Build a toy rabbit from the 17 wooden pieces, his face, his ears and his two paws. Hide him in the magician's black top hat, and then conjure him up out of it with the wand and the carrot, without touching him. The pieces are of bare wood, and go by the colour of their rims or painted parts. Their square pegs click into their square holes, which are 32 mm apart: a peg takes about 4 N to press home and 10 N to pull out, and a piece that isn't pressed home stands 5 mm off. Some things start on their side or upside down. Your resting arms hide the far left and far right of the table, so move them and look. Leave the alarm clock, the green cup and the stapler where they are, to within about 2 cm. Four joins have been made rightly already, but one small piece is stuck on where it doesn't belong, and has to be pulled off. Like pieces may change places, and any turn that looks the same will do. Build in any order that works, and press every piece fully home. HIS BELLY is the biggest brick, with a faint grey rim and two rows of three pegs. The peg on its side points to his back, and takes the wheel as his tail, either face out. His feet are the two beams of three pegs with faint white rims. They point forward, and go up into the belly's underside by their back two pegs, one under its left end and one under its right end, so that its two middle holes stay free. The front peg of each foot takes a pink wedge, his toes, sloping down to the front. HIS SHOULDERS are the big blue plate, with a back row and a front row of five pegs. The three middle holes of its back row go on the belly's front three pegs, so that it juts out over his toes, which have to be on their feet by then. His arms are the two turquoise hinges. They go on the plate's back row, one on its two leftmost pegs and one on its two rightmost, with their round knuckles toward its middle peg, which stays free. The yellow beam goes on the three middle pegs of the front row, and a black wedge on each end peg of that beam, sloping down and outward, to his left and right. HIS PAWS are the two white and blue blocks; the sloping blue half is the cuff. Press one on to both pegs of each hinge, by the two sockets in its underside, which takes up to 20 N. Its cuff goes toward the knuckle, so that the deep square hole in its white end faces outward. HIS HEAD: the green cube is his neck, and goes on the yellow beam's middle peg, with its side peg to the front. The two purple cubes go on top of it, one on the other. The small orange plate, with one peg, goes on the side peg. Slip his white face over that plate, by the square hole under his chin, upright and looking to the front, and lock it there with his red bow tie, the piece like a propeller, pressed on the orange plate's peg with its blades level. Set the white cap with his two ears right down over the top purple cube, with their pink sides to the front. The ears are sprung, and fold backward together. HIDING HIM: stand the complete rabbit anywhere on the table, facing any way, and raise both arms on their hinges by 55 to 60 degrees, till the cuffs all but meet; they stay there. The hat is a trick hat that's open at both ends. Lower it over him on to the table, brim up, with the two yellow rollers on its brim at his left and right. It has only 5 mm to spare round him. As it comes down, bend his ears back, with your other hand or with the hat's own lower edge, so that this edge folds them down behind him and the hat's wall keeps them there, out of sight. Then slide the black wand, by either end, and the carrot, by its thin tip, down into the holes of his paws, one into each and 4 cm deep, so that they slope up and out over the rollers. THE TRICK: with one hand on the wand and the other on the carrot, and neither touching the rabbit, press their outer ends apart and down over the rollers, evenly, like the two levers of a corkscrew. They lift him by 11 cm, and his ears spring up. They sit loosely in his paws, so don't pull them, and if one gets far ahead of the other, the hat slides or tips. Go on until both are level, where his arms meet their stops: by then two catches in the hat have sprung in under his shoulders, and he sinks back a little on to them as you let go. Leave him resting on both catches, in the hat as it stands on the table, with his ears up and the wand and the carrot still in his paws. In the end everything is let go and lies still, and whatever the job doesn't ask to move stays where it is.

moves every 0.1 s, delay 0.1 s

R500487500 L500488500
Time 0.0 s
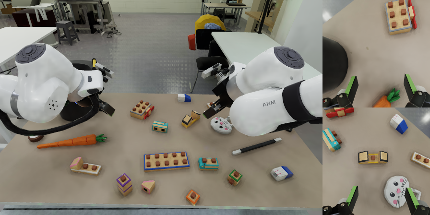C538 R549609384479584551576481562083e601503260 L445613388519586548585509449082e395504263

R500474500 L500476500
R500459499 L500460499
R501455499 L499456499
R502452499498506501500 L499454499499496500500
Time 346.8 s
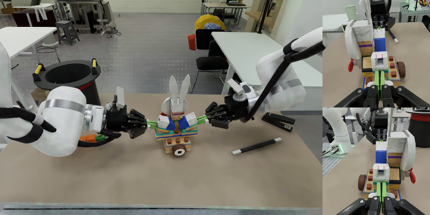C538 R533611370405527486485500599000e598508294 L496611364595527514514500401000e406506280

R495495498 L506495500
R494495498 L507494500
R494496498 L507495500
R494497498 L507497500
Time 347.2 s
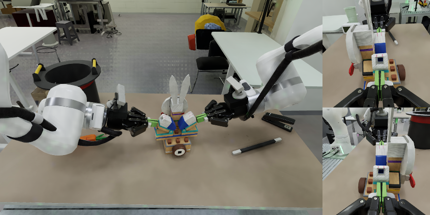C538 R532608370405527486485500599000e599507293 L497609365595527514514500401000e406505279

R494499498 L507498500
R493499498 L507499500
R493499498 L508499500
R493500498 L507500500
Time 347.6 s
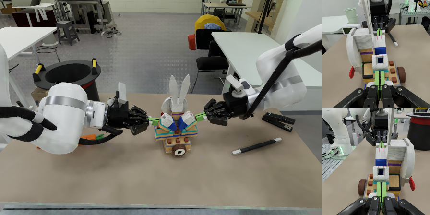C538 R531607370405527486485500599000e599507292 L497607365595527514514500401000e406505278

R494502498 L507501499
R495503498 L506502499
R496503498 L505503499
R496503498 L505504499
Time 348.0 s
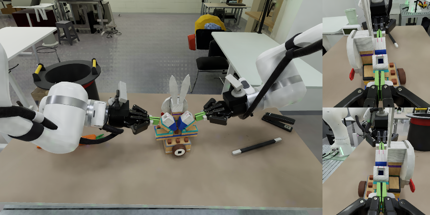C538 R531607370405527486485500599000e598507291 L498607365595526514514500401000e407505278

R496503498 L505504499
R496503498 L505504499
R496503498 L505504499
R496503498 L505503499
R496503498 L505503499
R496503498 L505504499
R496503498 L505504499
R496503498 L505504499
R496503498 L505504499
R495503498 L506504499
R493503498 L507504499
R493503497 L507504500
R493504497 L508504500
R494505498 L507505499
R494505498 L506506499
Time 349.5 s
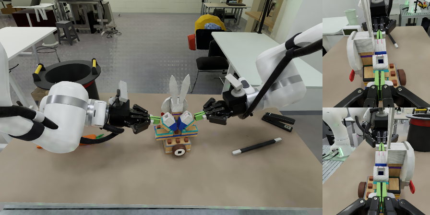C538 R530606370405527486485500599000e598507291 L499606365596526514514500401000e407505278

R494505498 L506507499
R494505498 L505507499
R494505498 L505507499
R494505498 L505507499
R494505498 L505507499
R494505498 L505507499
R494505498 L505507499
R494505498 L505507499
R494505498 L505507499
R494505498 L505507499
R494505498 L505507499
R493505498 L506507499
R493505497 L506507499
R492505497 L507507499
R492506497 L507507499
R493507497 L506508499
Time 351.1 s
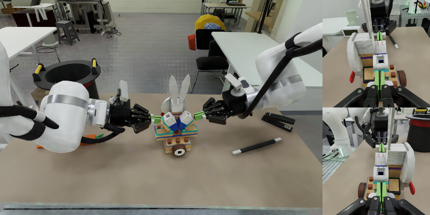C538 R529606370405527486485500599000e598507291 L500607365595527514514500401000e407505278

R495506498 L504503499
R496505498 L503502499
R496505498 L503502499
R497505498 L502502499
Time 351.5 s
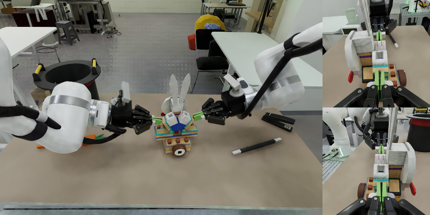C538 R529606370405527486486500599000e598507291 L500607365595527514514500401000e407505278

R496505498 L502502499
R496505498 L503502499
R497505498 L502502499
R497505498 L502502499
R496505498 L503502499
R496505498 L503502499
R497505498 L502502499
R497505498 L502502499
R500504499 L499501499
R504502500 L496499498
R506501500500499499540 L494498498500500501540
R507498501500500500540 L492497498500500500540
R504498500500500500540 L495497499500500500540
R502499498500499500531 L497499499500500500531
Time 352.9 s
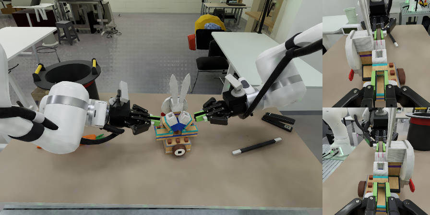C538 R531607370405527486486500599021e599507291 L498607364595528514515500401020e407505277

R499500498500499500523 L500499500500500500522
R499500499500499500514 L501499500500500500514
R494500499500500500505 L506500501500500500505
R490500498 L509500502
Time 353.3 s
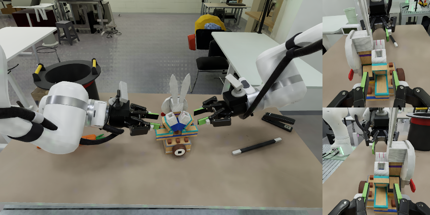C538 R530607370405527486485500599044e598507291 L499607364595528514514500401043e407505277

R492500499 L508500503
R494500499 L505500503
R495499499 L505500502
R492500498 L508500502
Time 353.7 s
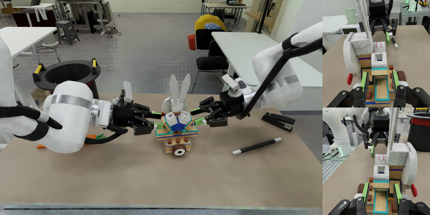C538 R527607369405527486485500599044e598507291 L502607365595528514514500401043e407505278

R495501499 L505500502
R496500500 L504500502
R495500499 L505501502
R495500499 L505500502
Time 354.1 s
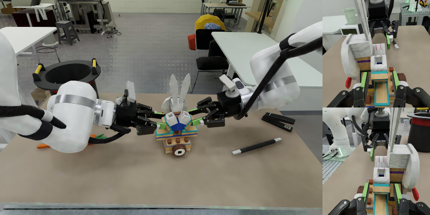C538 R525607369405528486485500599044e597507291 L504607365595528514514500401043e407506279

R497500499 L503500502
R499499500 L501499502
R499499500499500500460 L500500501500500500460
R499500500499500500460 L500500501500500500460
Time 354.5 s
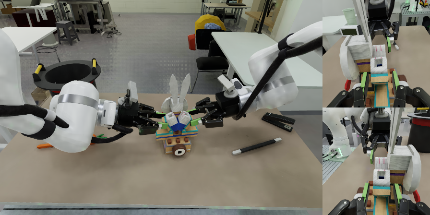C538 R524607369405528486485500599041e597507291 L505607365595528514514500401040e407506280

R499500500500500500460 L500500501500500500460
R500500500500500500468 L500500501500500499468
R500500500500500500469 L500500501500500499468
R500500500500500500469 L500500501500500500468
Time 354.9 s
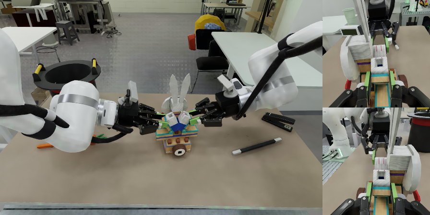C538 R524607369405528486485501599032e597507291 L505607365595527514514500401032e407506281

hold
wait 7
R500500500500500501490 L499500500500500498490
R500500500500500502490 L499500500500500497490
R501500500500500503490 L498500500500500495490
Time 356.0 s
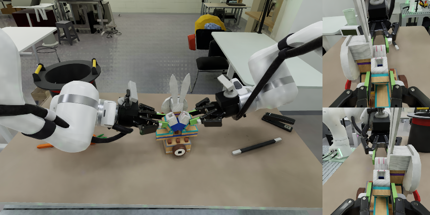C538 R524607369405527486485500599032e597507291 L505607365595527514514500401032e407506281

R501500500500499504490 L498500500501500495490
R501500500499499503490 L499500500501500496490
R501500500499500503490 L499500500501500496490
hold
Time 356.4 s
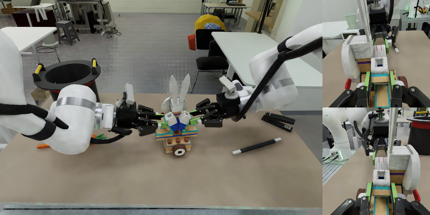C538 R524607369404523485485501599032e597508293 L504607365597521514514500401032e407506284

L499500500500500497490
hold
hold
hold
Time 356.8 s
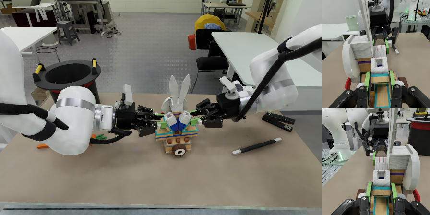C538 R524607369404522486485500599032e597508293 L504607365597518514514500401032e407507285

hold
R500500500500499501514 L500500500500500500514
R500500500500499501511 L500500500500500500510
R500500500500500501511 L500500500500500500510
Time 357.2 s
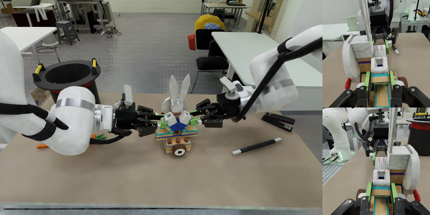C538 R524607369403521485485500599035e597508294 L504607365597518514514500401034e407507285

hold
hold
hold
hold
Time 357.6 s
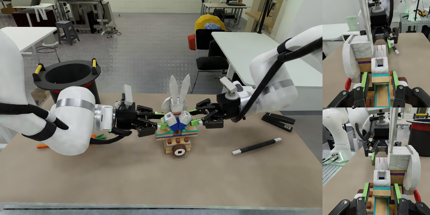C538 R525607369403521485485500599043e597508294 L504607365597518514514500401042e406506283

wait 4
L486497497
L473494495
R513498502 L467487498494499503488
R527495504 L472483502488498506488
R531490505494501496487 L484475512486497509491
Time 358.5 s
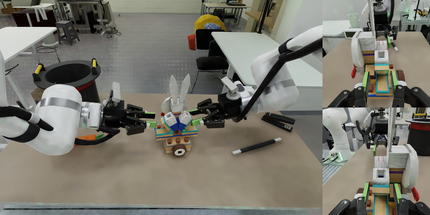C538 R529607370403521486486500599043e598507293 L493603366596524514516492402030e406505276

R524488504489503492487 L489473516485496510500
R508492501493502494490 L496484511491498506500
R503489502492503494500 L496484511491497506500
R502487504487505491500 L494482515487495507500
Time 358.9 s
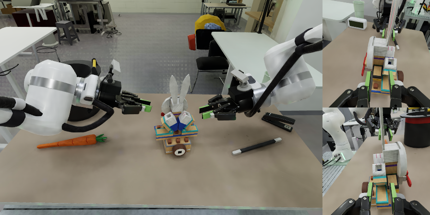C538 R536603371405527487491515598030e600506287 L490595371592536514523478405030e407504267

R501477508486506488500 L493469523486494510500
R498475506486507489500 L492471522485494510500
R498481506486508490500 L488480521485493510500
R499483506486508490500 L486478523486493510500
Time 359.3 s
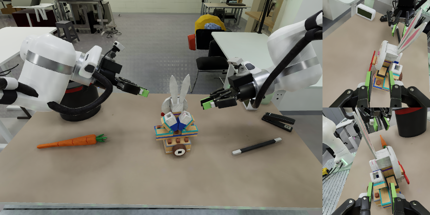C538 R536594374408539491506536593030e601504279 L486583381584552513537463415030e407504266

R498480508486508490500 L485480524486492510500
R497480509487509490500 L484482524486492510500
R497482510487510490500 L482484524487492510500
R497482510487510490500 L481484524487491510500
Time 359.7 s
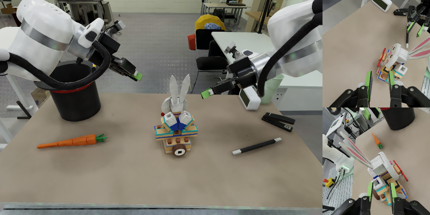C538 R535585378414550494525552582030e601503274 L479575391574567512553454429030e406504270

R498489506492505494500 L489491514493495506500
R498490507493506494500 L490492513493495506500
R498489510489509492500 L484492517490491508500
R497489508493506494500 L487490516493494507500
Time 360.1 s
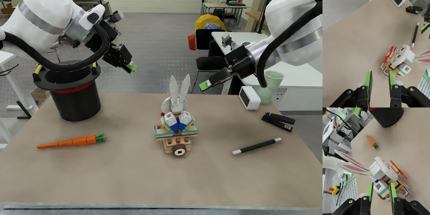C538 R534581381418556496537559572030e600503272 L474572397566574511564452440030e405505275

R497489508493506495500 L487491516493494506500
R499491511489511493500 L484494517491490508500
R498490510494507494500 L487491515494494507500
R495489510494506494500 L486491515493494506500
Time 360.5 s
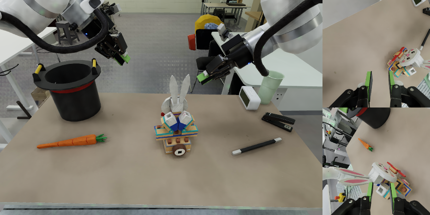C538 R532575386423564499551562559030e599503273 L466567406555583509576454453030e403506283

R499492513490511493500 L482494518492490508500
R498491511494507494500 L486493514495494507500
R496490510494507494500 L487493514494493506500
R498492513490512493500 L482495517492489509500
